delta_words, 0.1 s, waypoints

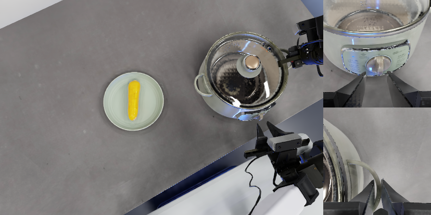R 382 697 320, -11 93 35, 96 0 29, 8. L 285 701 110, -15 54 83, 98 -2 19, 27. Camera 809, 0 97 23, 100 0 0

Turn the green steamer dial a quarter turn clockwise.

R tipaway 0 close 8 L left 1 down 6 tipleft 2 open 1
